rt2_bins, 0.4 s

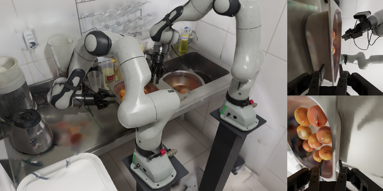R 400 -22 119, -41 44 -80, -4 -89 -46, 40. L 414 263 98, -34 -93 -16, 1 -17 99, 40. Camera -529 694 962, 64 -44 -63, -56 -83 1

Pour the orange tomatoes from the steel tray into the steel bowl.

0 124 132 121 128 129 128 254 125 119 127 128 128 128 254
